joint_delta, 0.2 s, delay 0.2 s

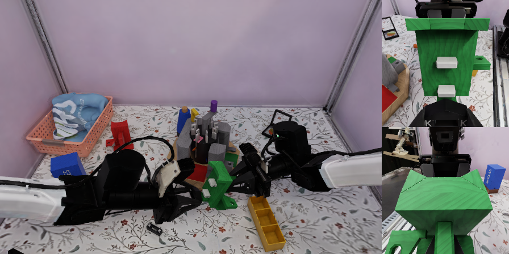R joints 37 94 44 25 -71 -22, 194 -61 186, -31 94 -13, 95 31 -1, 14. L joints -61 80 40 15 9 3, 169 18 175, 27 -88 -40, -95 -30 1, 44. Camera -171 12 679, 76 2 -65, 2 -100 0

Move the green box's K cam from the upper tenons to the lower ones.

R500500500500500500486 L501517524503506501456
